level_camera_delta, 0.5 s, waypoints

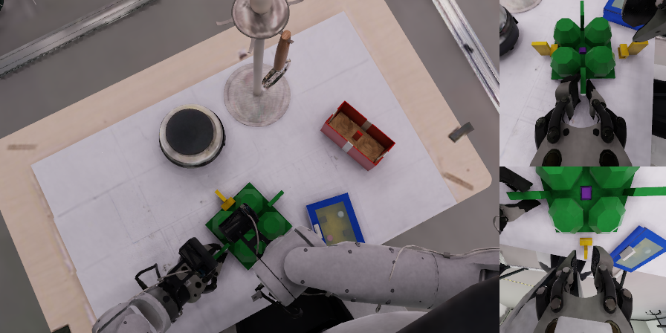R 55 962 -6, -4 100 4, 73 0 68, 28. L -63 1001 0, 62 53 58, 69 0 -73, 9. Camera 1024, 0 98 18, 100 0 0

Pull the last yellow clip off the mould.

R396493615500499497501 L500500500500500500491
